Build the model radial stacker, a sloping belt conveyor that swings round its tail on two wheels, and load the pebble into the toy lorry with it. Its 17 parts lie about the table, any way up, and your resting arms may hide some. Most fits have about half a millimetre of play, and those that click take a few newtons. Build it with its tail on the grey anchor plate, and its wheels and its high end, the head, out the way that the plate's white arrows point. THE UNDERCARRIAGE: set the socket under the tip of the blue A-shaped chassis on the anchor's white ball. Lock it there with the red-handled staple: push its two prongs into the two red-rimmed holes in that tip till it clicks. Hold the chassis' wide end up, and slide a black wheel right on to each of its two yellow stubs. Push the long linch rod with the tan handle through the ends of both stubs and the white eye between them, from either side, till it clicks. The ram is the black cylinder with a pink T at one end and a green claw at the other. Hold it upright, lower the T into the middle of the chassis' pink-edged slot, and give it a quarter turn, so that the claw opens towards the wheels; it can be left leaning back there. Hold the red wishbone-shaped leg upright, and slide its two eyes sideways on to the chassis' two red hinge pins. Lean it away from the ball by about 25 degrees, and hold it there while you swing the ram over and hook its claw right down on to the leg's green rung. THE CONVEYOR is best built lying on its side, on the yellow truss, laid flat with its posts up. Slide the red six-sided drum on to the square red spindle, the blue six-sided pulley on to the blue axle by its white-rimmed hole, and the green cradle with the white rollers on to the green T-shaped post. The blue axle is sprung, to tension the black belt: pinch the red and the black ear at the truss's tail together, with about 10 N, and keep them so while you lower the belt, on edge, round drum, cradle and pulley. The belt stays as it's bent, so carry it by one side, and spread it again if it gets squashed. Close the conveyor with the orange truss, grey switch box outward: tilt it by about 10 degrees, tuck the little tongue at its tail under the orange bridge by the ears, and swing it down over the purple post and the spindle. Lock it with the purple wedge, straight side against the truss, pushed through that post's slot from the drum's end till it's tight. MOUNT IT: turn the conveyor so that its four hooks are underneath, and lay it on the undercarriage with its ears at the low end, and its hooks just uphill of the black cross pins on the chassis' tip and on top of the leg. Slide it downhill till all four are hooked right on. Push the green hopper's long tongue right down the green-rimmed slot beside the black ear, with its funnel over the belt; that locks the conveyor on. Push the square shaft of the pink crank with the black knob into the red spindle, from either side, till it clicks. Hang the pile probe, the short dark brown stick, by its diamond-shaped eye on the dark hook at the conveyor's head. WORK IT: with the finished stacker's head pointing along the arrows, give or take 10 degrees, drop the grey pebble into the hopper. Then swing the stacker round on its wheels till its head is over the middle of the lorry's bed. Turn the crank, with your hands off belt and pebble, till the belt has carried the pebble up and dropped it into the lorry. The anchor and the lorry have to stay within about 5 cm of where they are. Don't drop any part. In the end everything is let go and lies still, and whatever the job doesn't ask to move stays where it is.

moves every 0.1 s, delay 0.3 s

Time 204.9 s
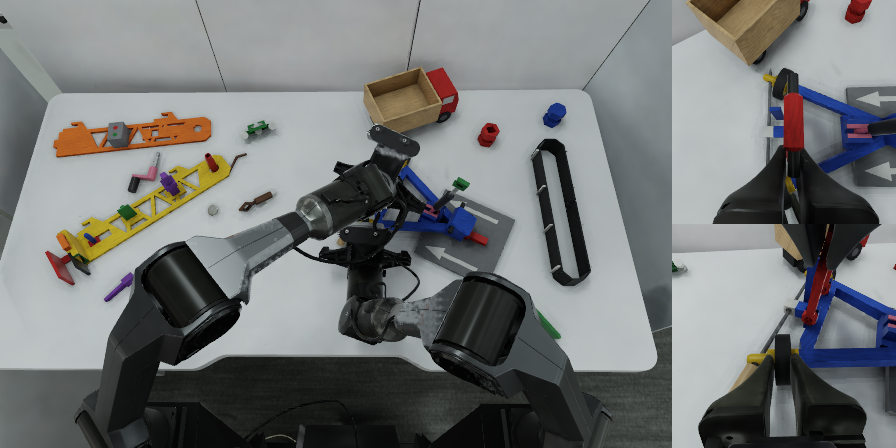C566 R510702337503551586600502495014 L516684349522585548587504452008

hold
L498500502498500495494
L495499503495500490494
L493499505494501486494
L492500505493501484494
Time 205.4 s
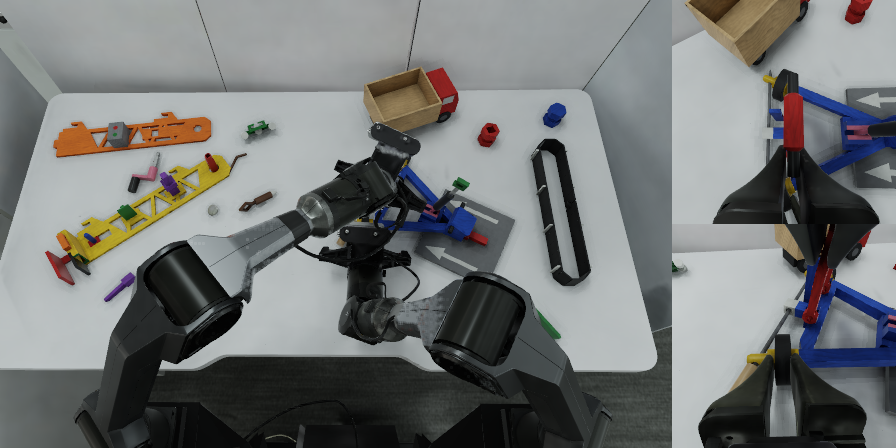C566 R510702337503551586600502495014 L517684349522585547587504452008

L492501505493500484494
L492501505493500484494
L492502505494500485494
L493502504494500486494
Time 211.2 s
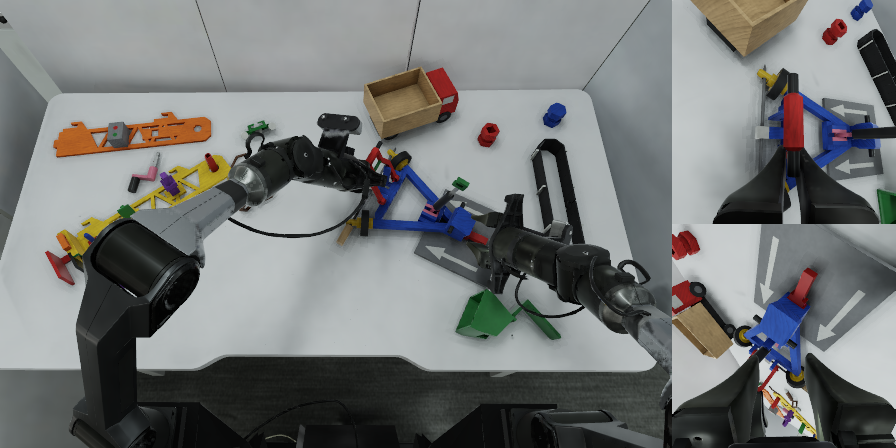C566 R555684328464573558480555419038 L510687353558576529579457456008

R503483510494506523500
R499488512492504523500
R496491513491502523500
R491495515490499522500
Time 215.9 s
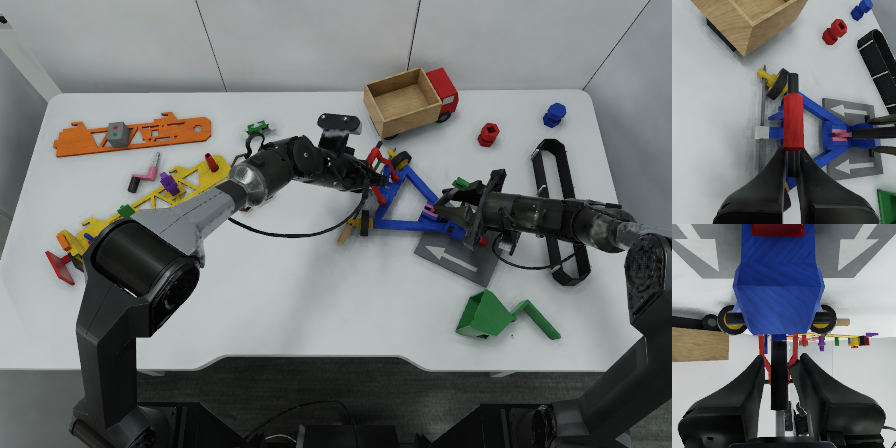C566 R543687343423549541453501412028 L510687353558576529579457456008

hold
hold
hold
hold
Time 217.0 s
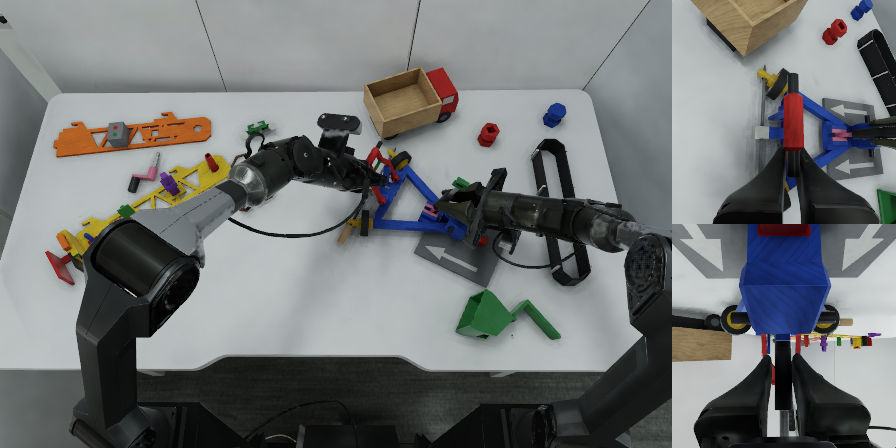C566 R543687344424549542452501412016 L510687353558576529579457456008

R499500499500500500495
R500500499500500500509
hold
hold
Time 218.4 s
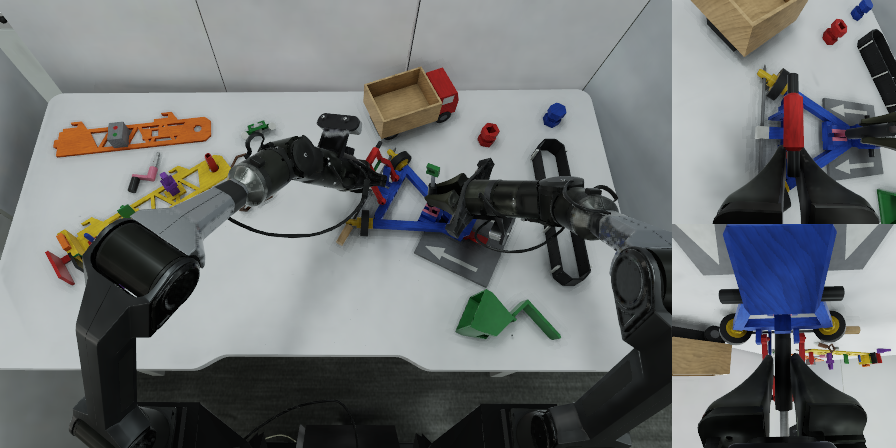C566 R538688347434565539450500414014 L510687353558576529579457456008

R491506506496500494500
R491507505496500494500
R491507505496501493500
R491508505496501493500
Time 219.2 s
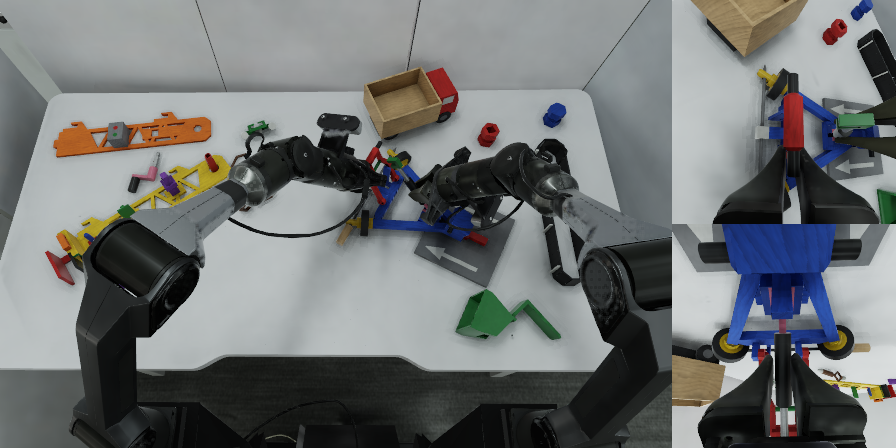C566 R532691350449581530450501414014 L510687353558576529579457456008

R495503503
R497503502
R497502502
R497502502
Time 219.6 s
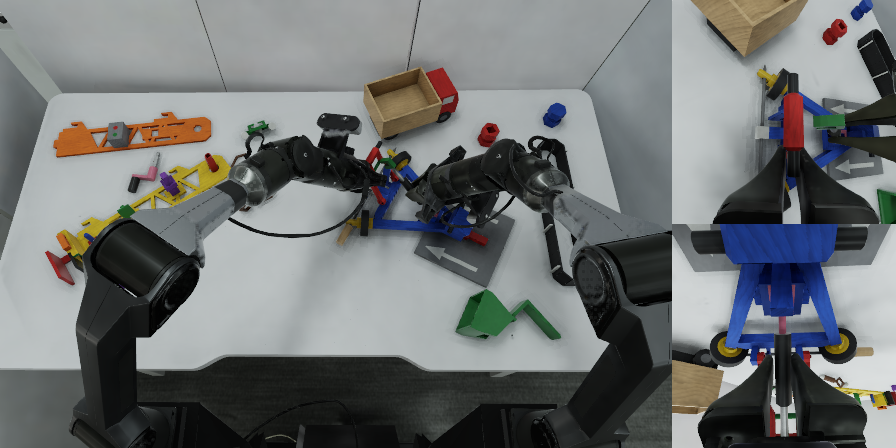C566 R531692351452583529449501414014 L510687353558576529579457456008

R497502502
R498501501
R498500501
hold
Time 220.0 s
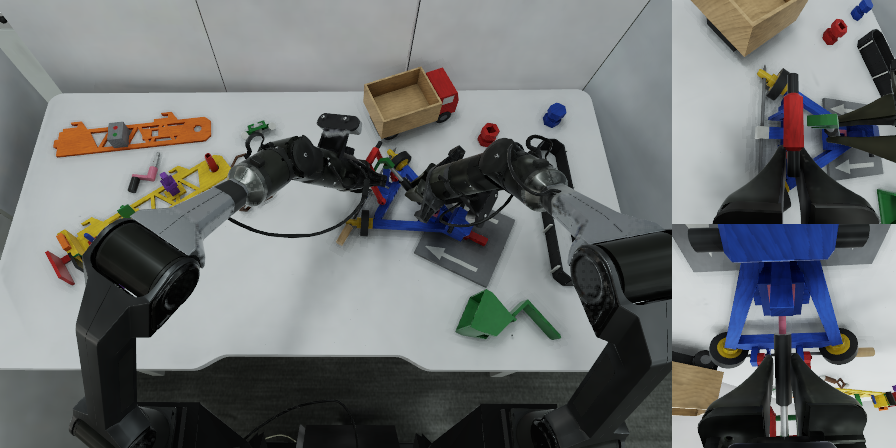C566 R531692351452583529449501414014 L510687353558576529579457456008

hold
hold
hold
hold
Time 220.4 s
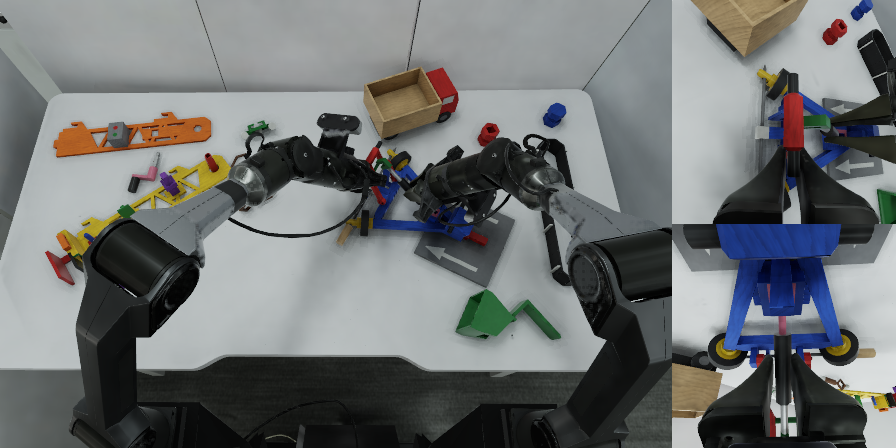C566 R530693351453583528449500414014 L510687353558576529579457456008

L499500500499500499494
L499499501499500497494
R499502501499500498500
R498504501498500497500
R496505502498501496500
R496507503497501495500
R497505502498501496500
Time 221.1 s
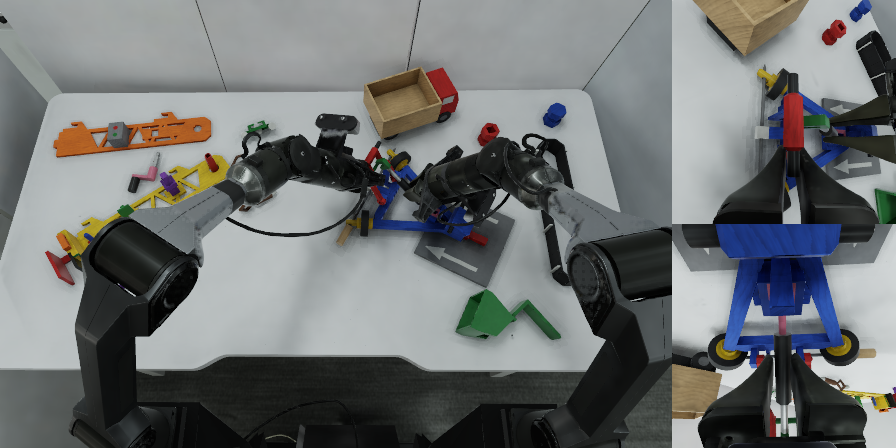C566 R530693352453584528450500414014 L510687353559576528578455457008

R498504501
R499503501
R499502501
R499502501
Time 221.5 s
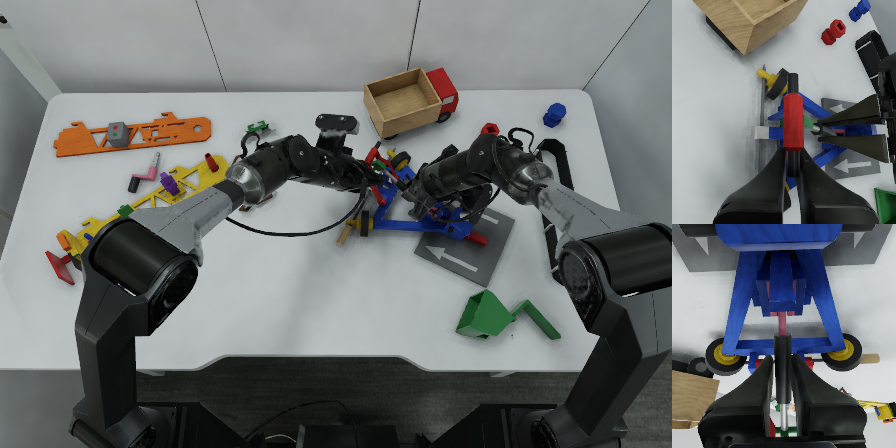C566 R529694352457587525450500414014 L510687353559576528578455456008

R499502501
R499502501
R499502500
R499502500
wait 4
R499502500499500499500
R498503501499500498500
R499502501
R499502500
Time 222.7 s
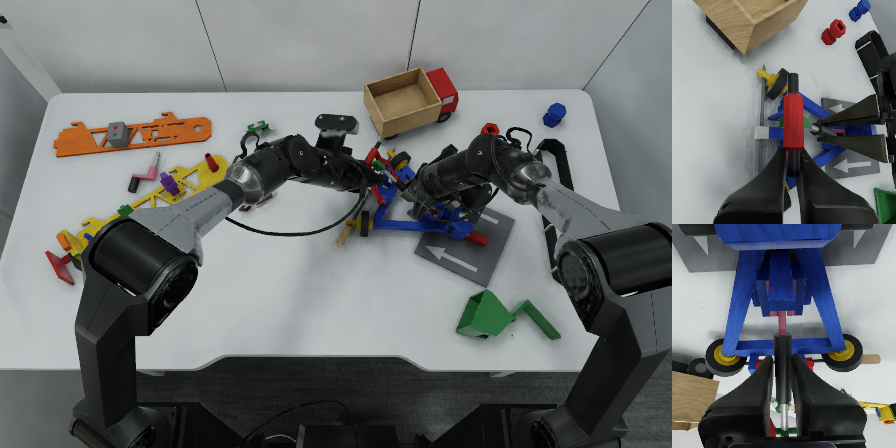C566 R529695352458587525449500414014 L510687353559576528578455457007

R499502500
R499502500
hold
hold
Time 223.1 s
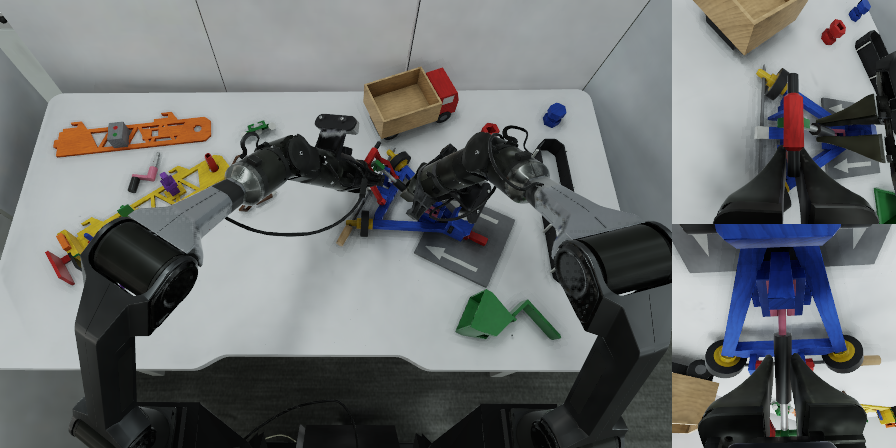C566 R529695352459588524449500414014 L510687353559576528578455457007

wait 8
R499502500499500499500
R499502500
R499502500
R499502500
R499502500
hold
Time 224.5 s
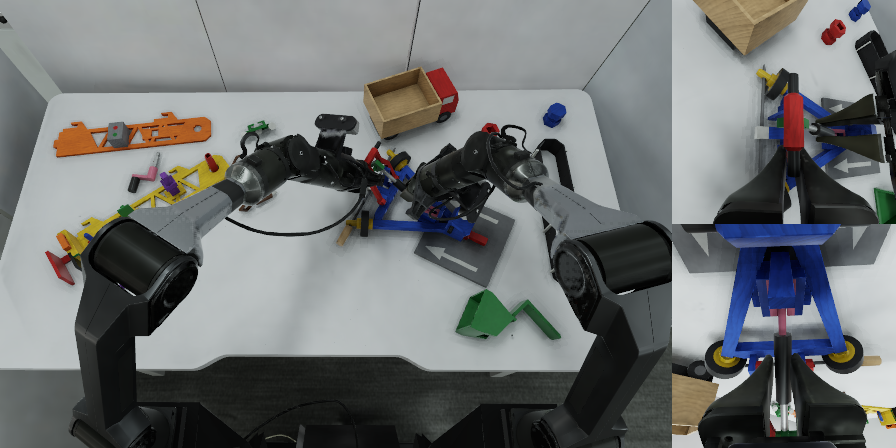C566 R529695352460588524449500414014 L510687353559576528578455457007

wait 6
R499501500500500499514 L500500500500500500514
R499501500500500499512 L500500500500500500512
R501499500500500500506 L500501500500500500508
R505494503 L498505498
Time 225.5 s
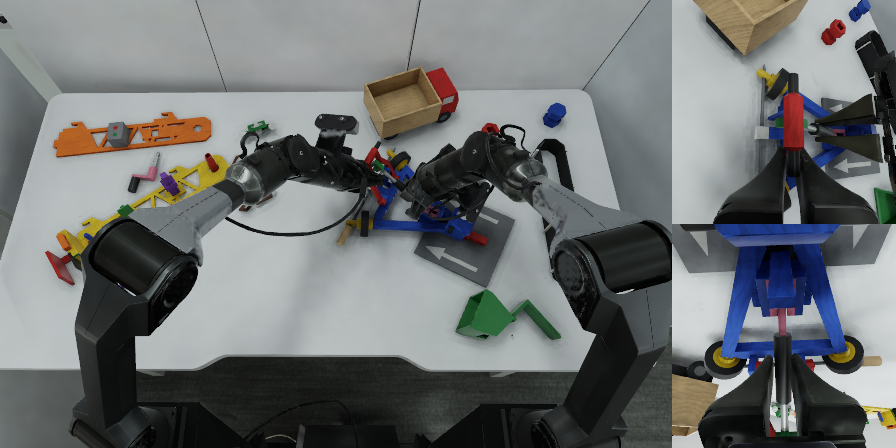C566 R529696352460589523449500414017 L510687353560575528578455457008

R506494503 L498507497
R504495502 L498506497
R504495502 L498506498
R502495502 L498506498
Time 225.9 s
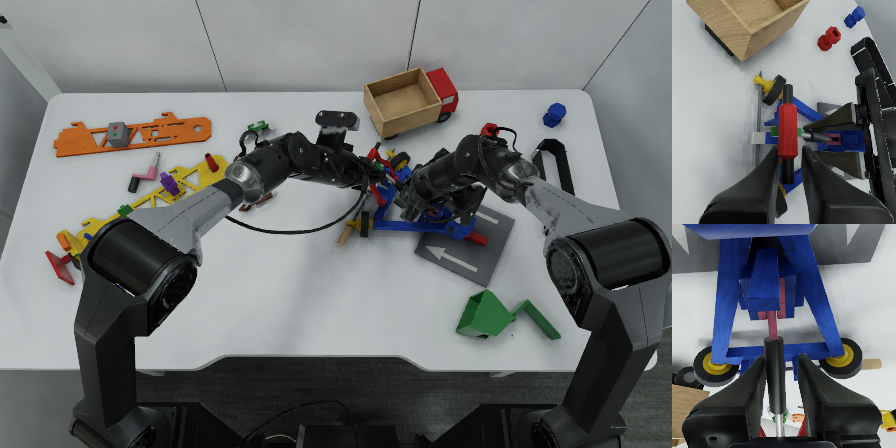C566 R527697351460589522449498414026 L511685354561574529577454457018

R501496501 L498505498
R500497501 L499504499
L499502500
hold
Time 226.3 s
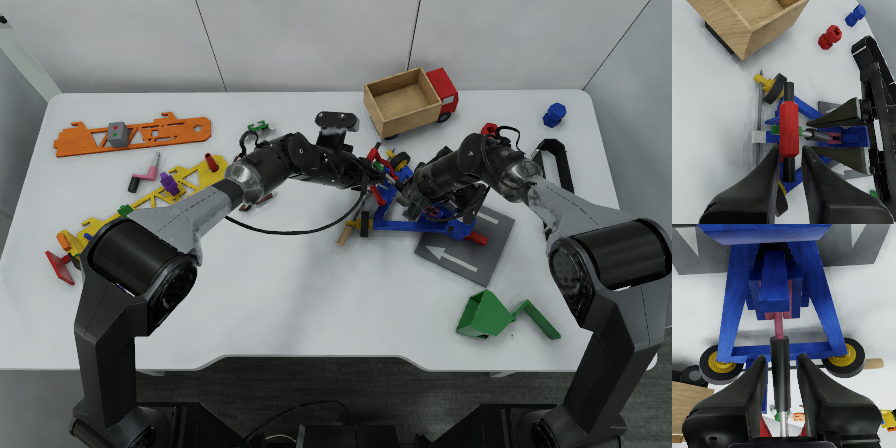C566 R528697352460589523449499414026 L511686353560575528577454457018

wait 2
R506488496 L496496498
R511477493 L492491496
R516468490502497498500 L491488496
R517466486504494496500 L491485497
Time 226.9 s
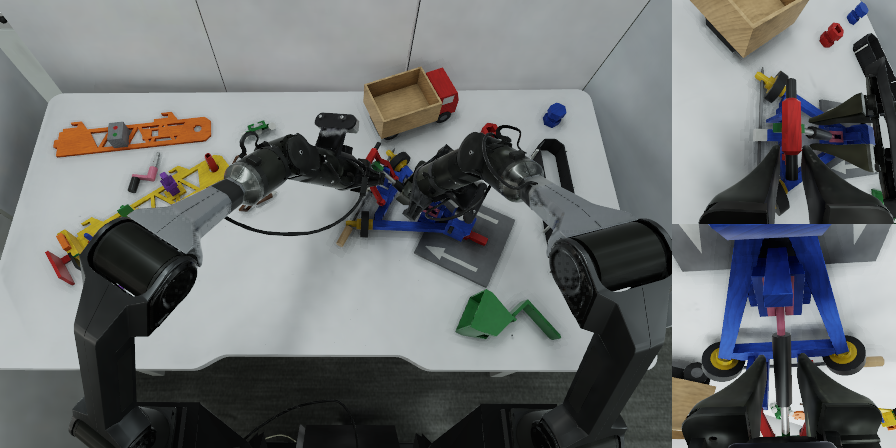C566 R528696352460589523449500414026 L510686353560575528578454457018

R518468482508489494540 L492487496
R518470479510486492540 L493490495
R519473477512483491540 L494491494
R519474476513482490531 L494491494
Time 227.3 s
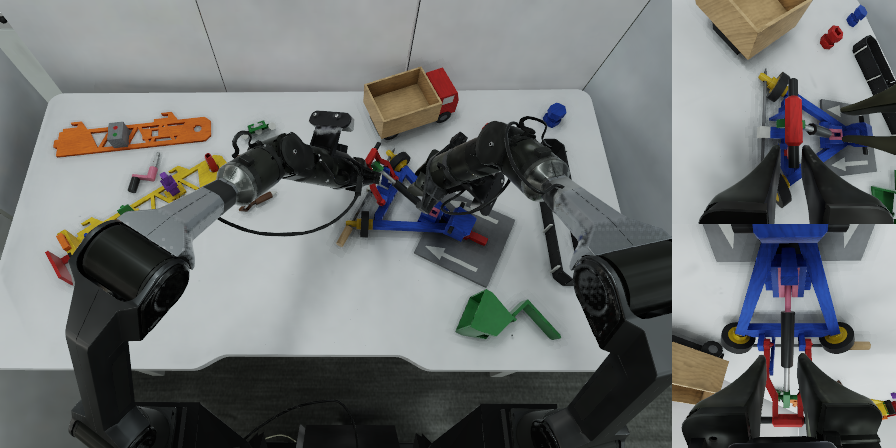C566 R532684351460588527452506412033 L508683353560575529578455457018

R519475475513482489518 L494491495
R519476475513482488506 L494491495
R520478475513482488500 L493491495498500501500
R520480474513483488500 L491492495
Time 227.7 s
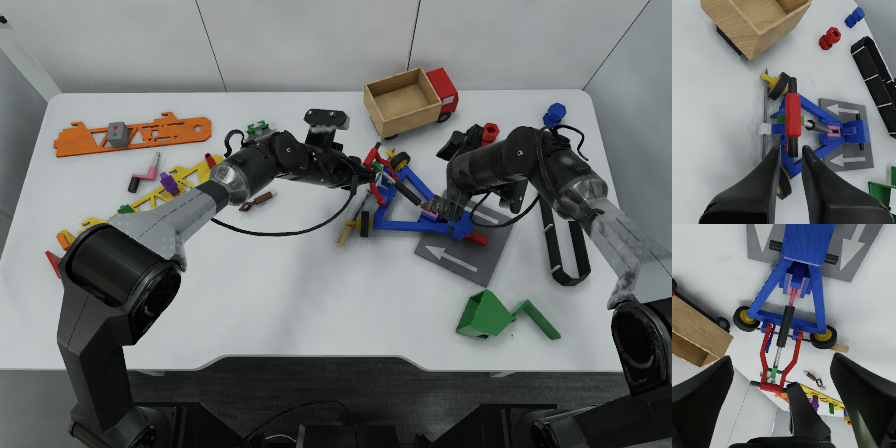C566 R538672345462586534470523408087 L506681352560575529578455456018

R520482474513483487500 L488492495498498501530
R520483473512483486500 L486493496498498501530
R520485473512483486500 L481493498498496502518
R520486472512484485500 L478494500498495502500
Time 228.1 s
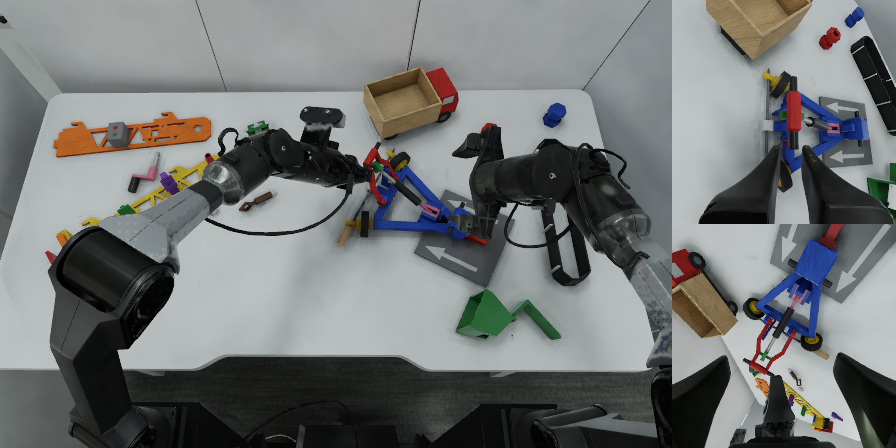C566 R544662337465584541491540409089 L504679351559576529578456456024

R518490475511485486500 L468495502497492503500
R516493477509487487500 L461497504497490504500
R514495480508489488500 L457497504496489504500
R513497481507490489500 L455499504496489504500
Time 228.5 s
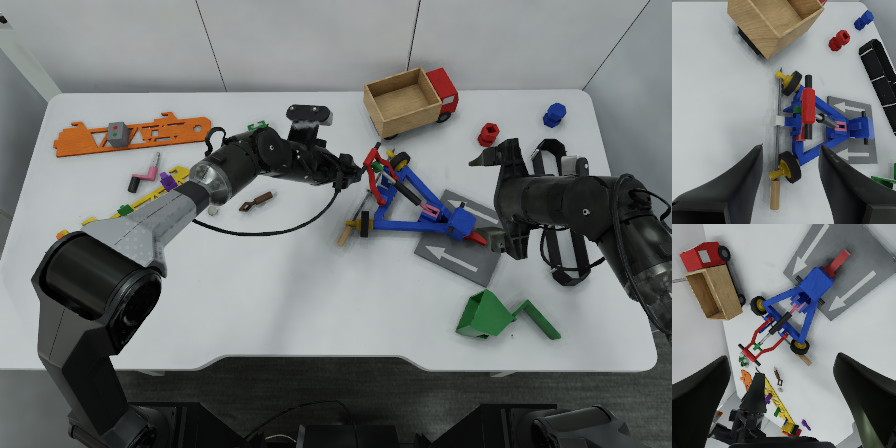C566 R549655328469582548514554417089 L498678352555577531581458460048

R513498481507490489500 L455500504496489504500
R513498482507490489500 L454501504496488504500
R510500487505493491500 L467500501497491503500
R510501487504493491500 L467500500497491503500
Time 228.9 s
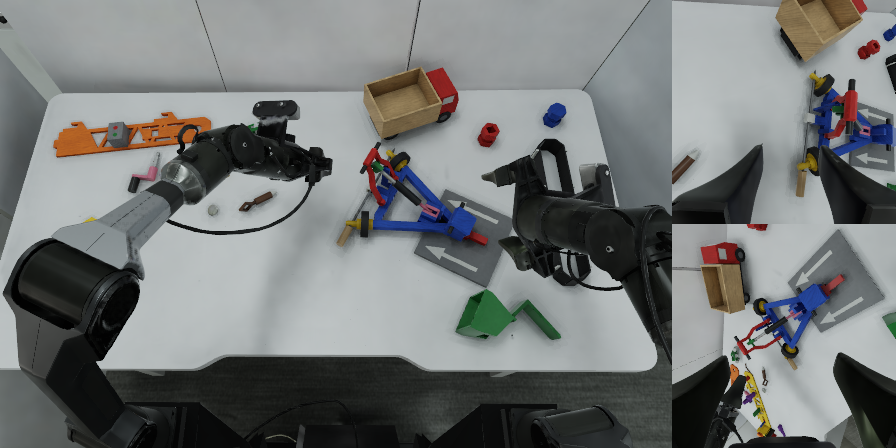C566 R554651322472580553530560426089 L485677354548580536588461472048

R510501485505492490500 L464501500497490503500
R512501483506491489500 L458502501496489504500
R509502487504493491500 L467501500497491503500
R509503487504493491500 L466502499496491503500
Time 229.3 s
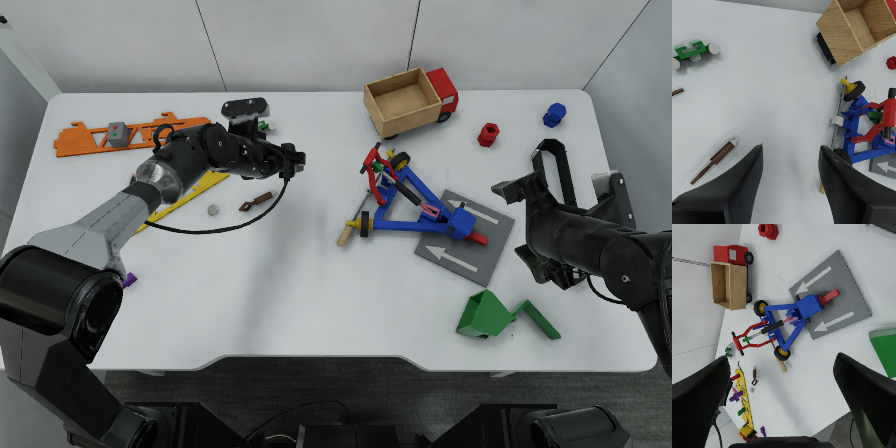C566 R557649317475578557541562434089 L473678355540583539592464482048

R510503486505493490500 L463503497496490503500
R512502484506492488500 L457504497496488503500
R510503488504494490500 L467502497497490503500
R510504488504494490500 L467502496496490503500
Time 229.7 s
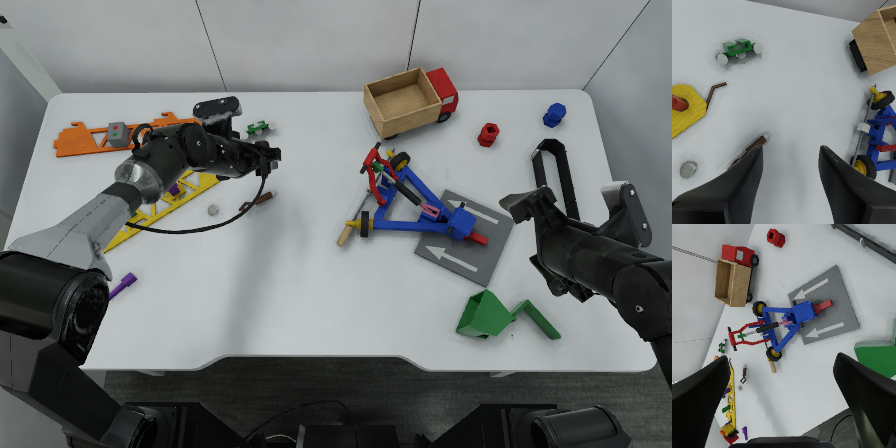C566 R560648312477576561552562442089 L461679356532586540594468493048

R510504487505493489500 L463503495496489503500
R512504485506492487500 L457505494495487503500
R509504489504494490500 L466503494496490502500
R509505489504494490500 L467504493496490503500
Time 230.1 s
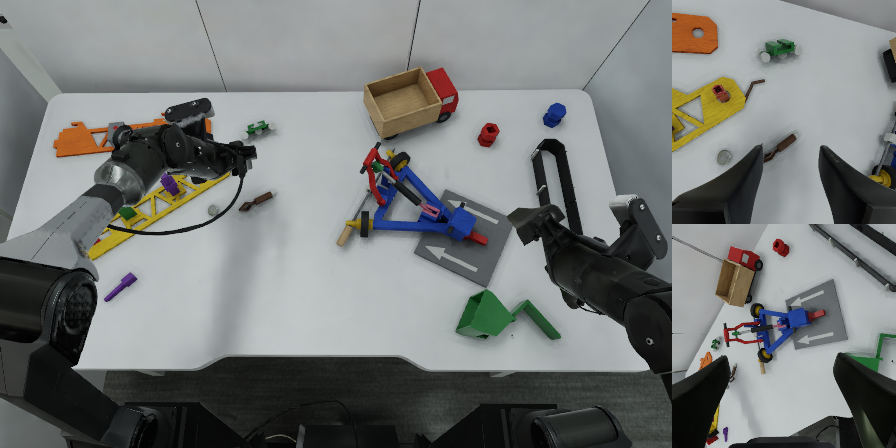C566 R563647308480574564562560450089 L450680356524588541596471505048

R510505487504494489500 L464504491496490503500
R511506485505493487500 L458506490496487504500
R509506489503495490500 L467504491496490503500
R505505494501497493500 L468505490496490503500
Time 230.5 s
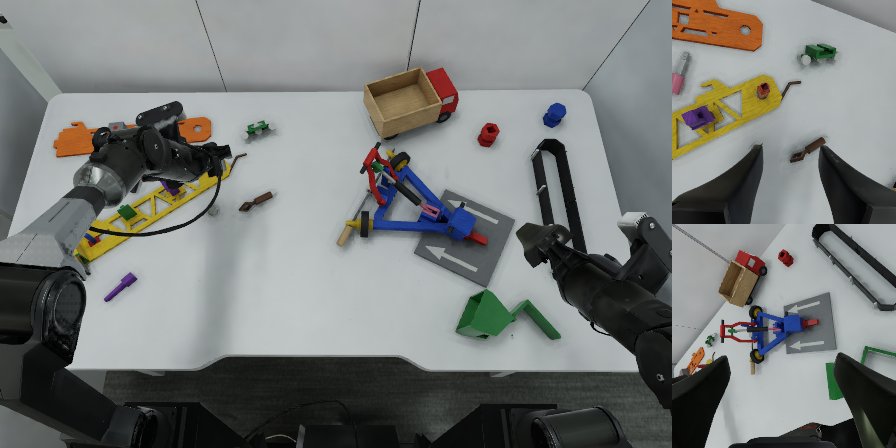C566 R565646303483570569571557459089 L439682355516590541595475517048

R502505498500498496500 L465505489496489503500
R501505500 L459507486495487503500
R500505500 L468505489496490503500
R500504501 L468506488495489503500
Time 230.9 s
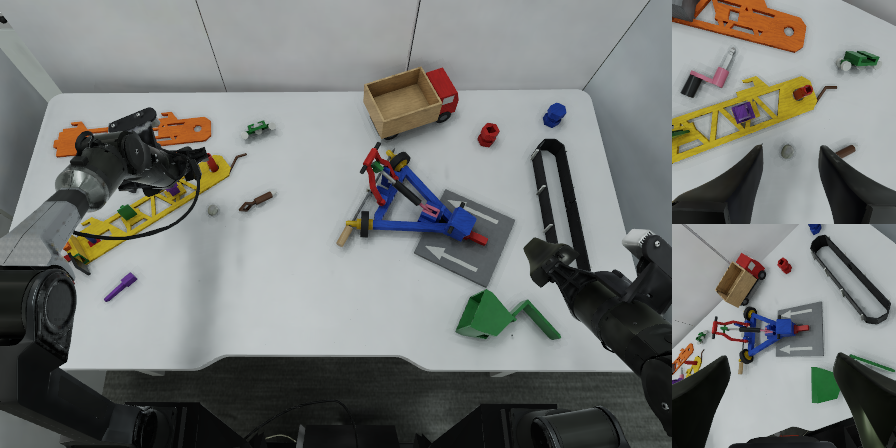C566 R568647300487569571578552465089 L427683353508592539594480528048

R500503501 L466508486494488503500
R499502501 L462510484494487503500
L469510485494490503500
L474513487494491503500
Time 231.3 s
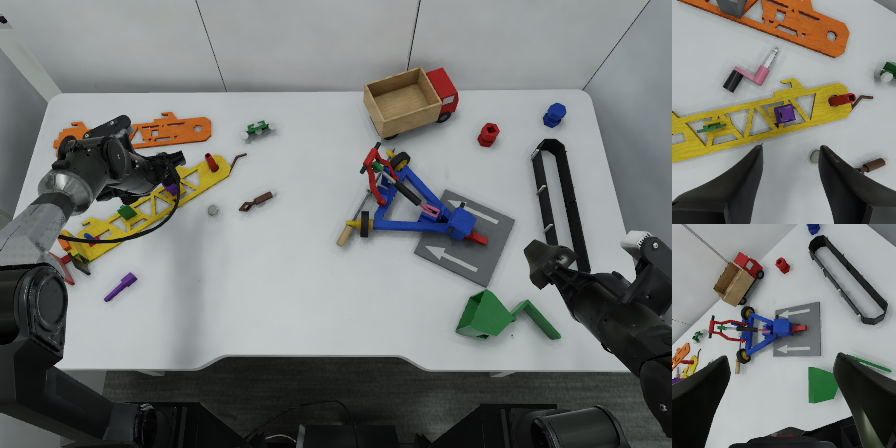C566 R568647300487569571579551465089 L417685350500593537590484540048

L479514489493492503500
L481516489493493502500
L483514490494494502500
L486511491495494501500
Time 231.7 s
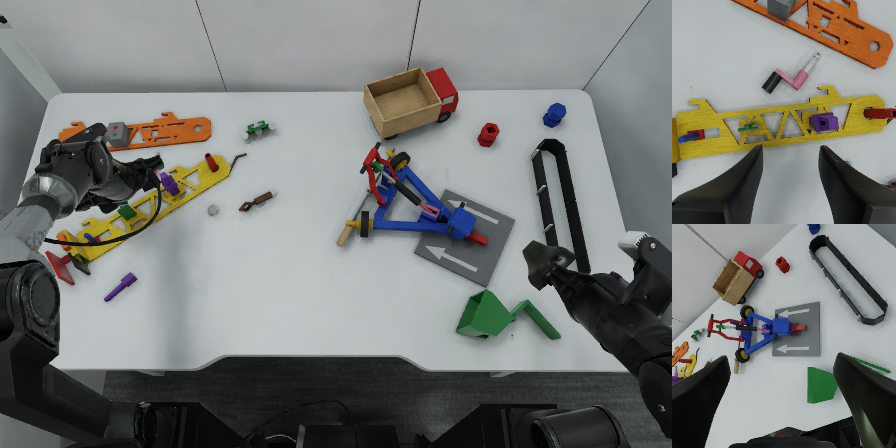C566 R568648300487569571579550465089 L407687347493594533586489550048

L489510492495495501500
L490509493496495501500
L491509493496496501500
L491508494496496501500
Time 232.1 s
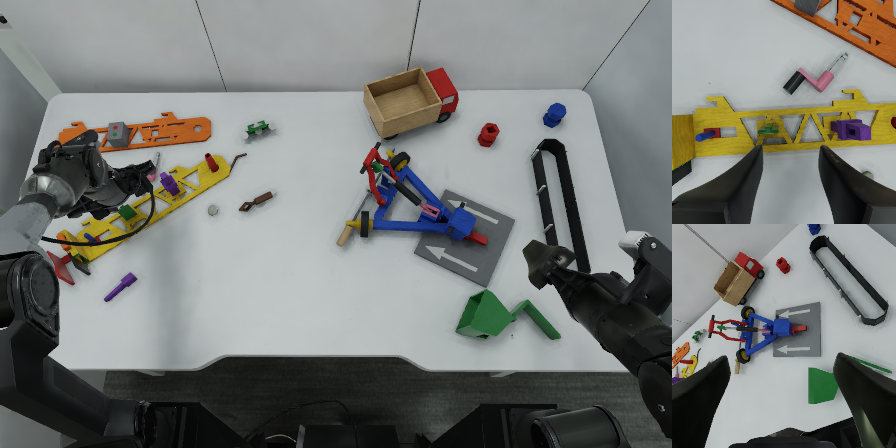C566 R568648300487569571579550465089 L402690345489595529583494555048

L491508493496496501500
L493506494496497500500
L495504495497498500500
L497504496497498500500
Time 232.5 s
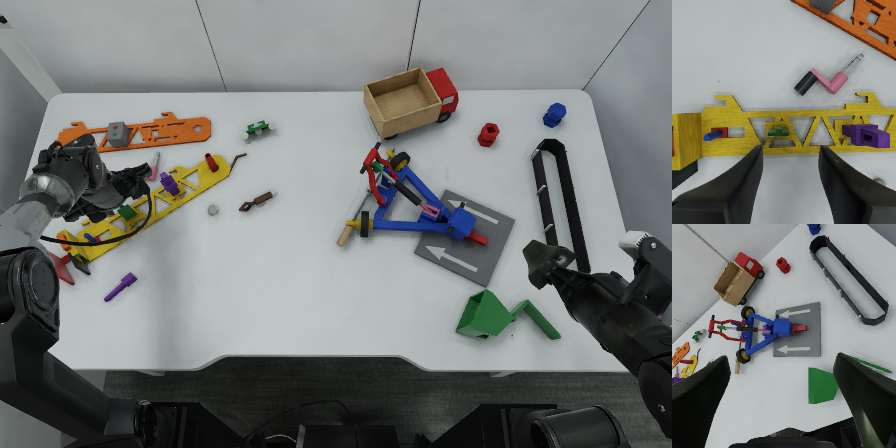C566 R568648300487569571579550465089 L400692344486596526582496558048

L498503497
L498503497
L499502498
hold
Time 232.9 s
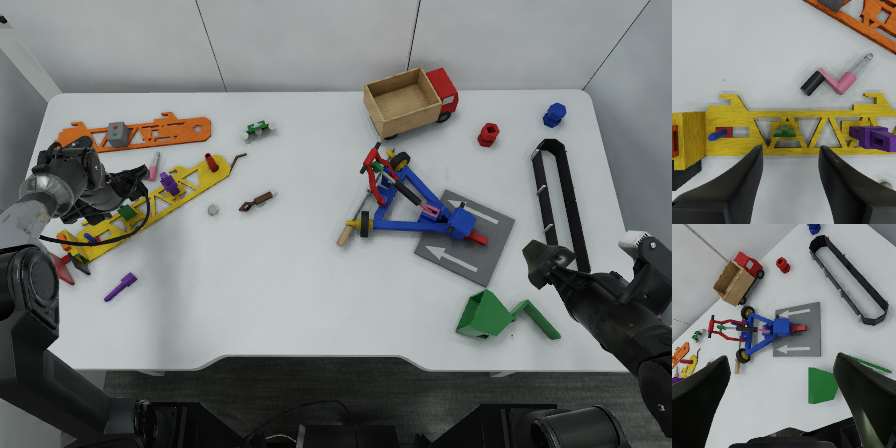C566 R568648300487569571579550465089 L399693343485596525581497559048

hold
hold
hold
hold
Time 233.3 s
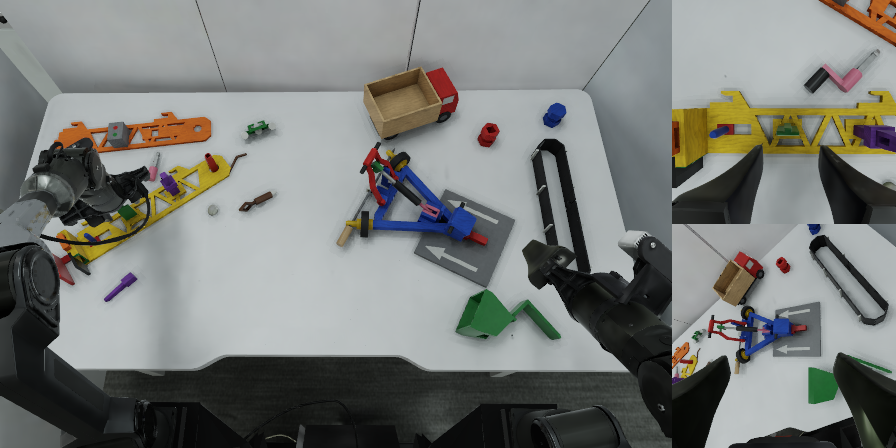C566 R568648300487569571579550465089 L399693343485596523580498560048

L497509502
L496517504
L496516504
L496515506
L497514506
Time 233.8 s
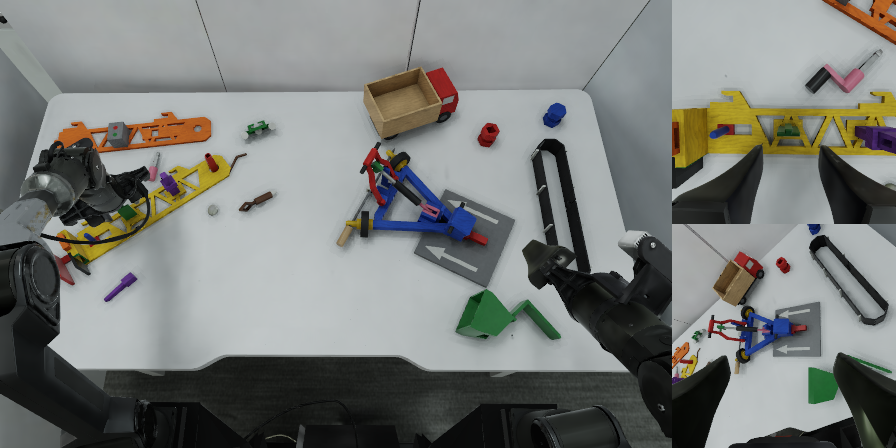C566 R568648300487569571579550465089 L398695343485597522580499560048

L497514506
L498511504
L498509504
L498509504
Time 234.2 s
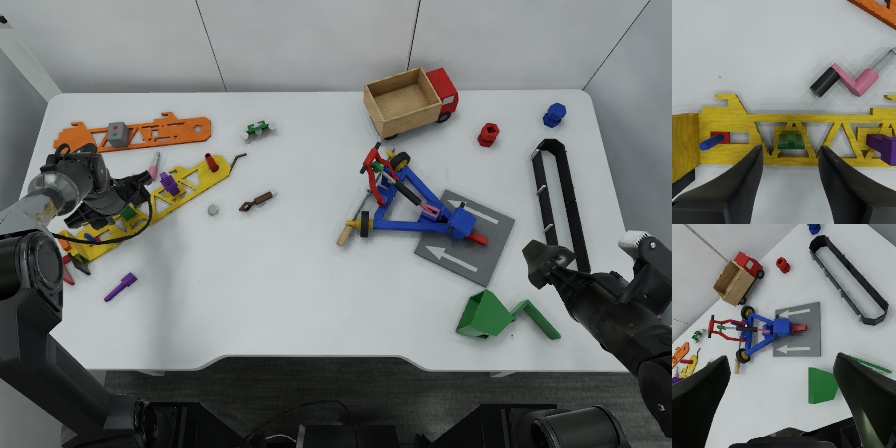C566 R568648300487569571579550465089 L397700344485597521580499560048

L498509503
L499508503
L499506503
L499506503
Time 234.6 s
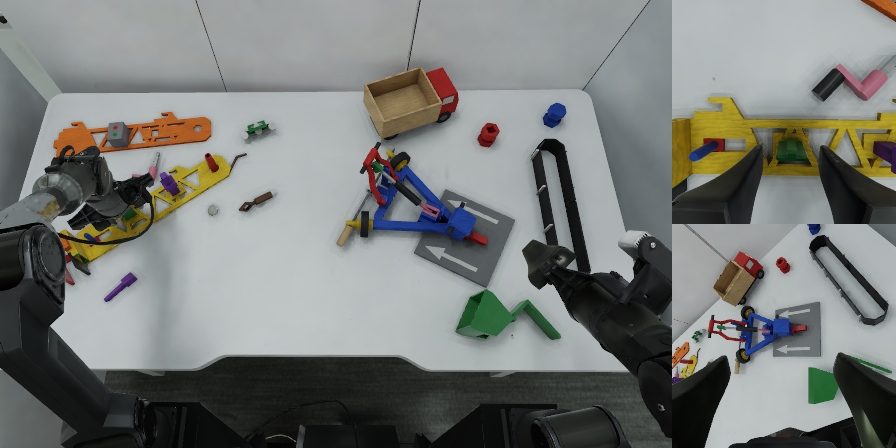C566 R568648300487569571579550465089 L397703344485597521580499560048

L499504502501500500484
L500502502501500500484
L500501502502500500491
L500500502
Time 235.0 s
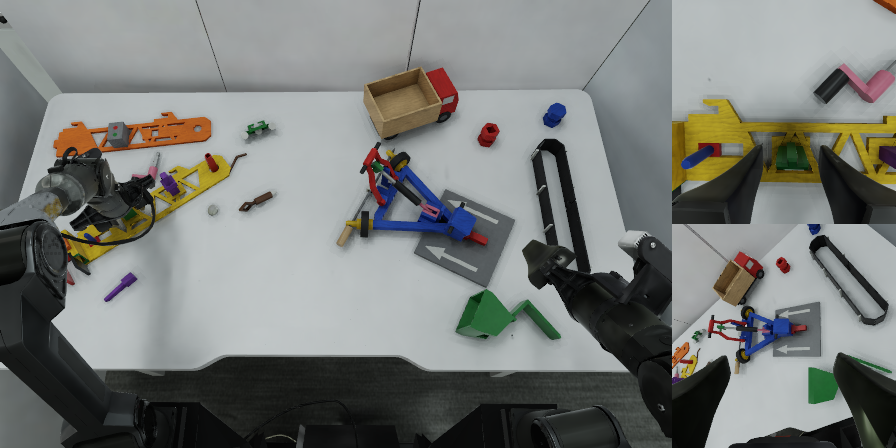C566 R568648300487569571579550465089 L396705345485597521580499560044

L500500502
hold
L500501500501500500468
L500501499500500500468
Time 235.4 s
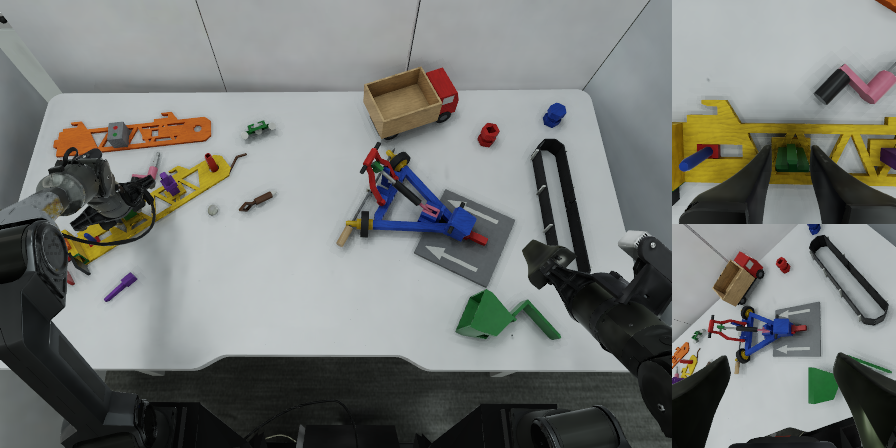C566 R568648300487569571579550465089 L396706345485597522580499560033

L500501499500500500477
L500501499500500500477
L501501499500500500477
L500501499
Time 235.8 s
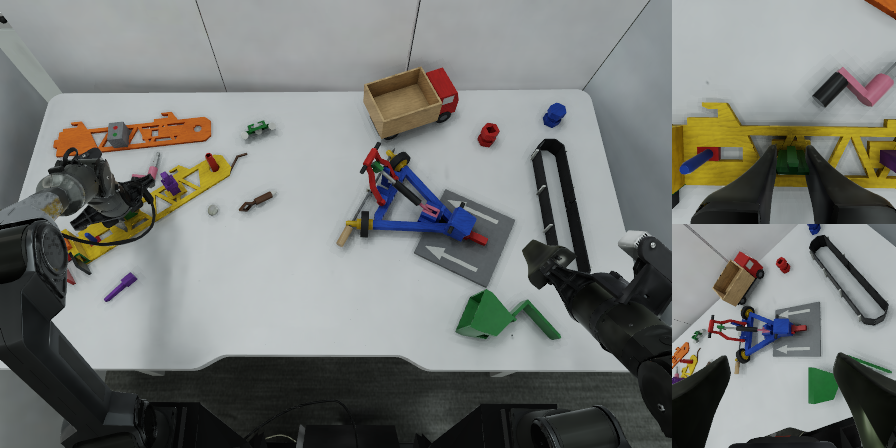C566 R568648300487569571579550465089 L396705346485596523580498560024

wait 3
L501487499
L501473499
L512462494501501501490
L523453492504503501490
L534460492505505501490
L542470492505508500490
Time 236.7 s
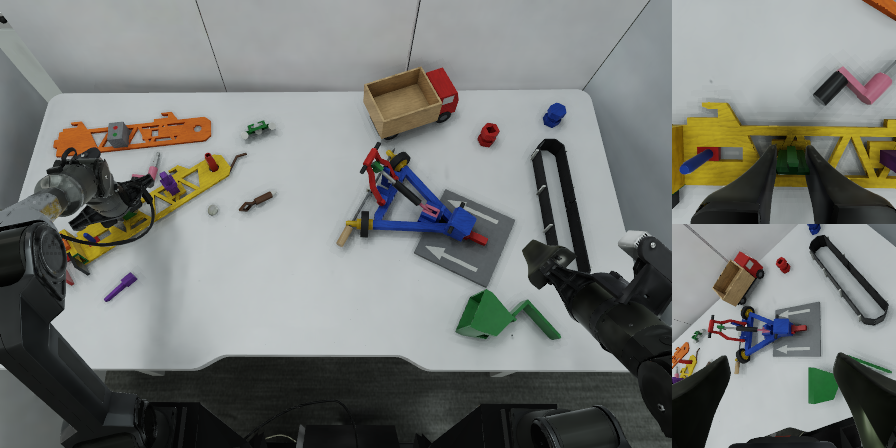C566 R568648300487569571579550465089 L396703345485596522580499560024

L544478492504509500490
L531484495502506501490
L530486495503507501490
L534486494503508500490
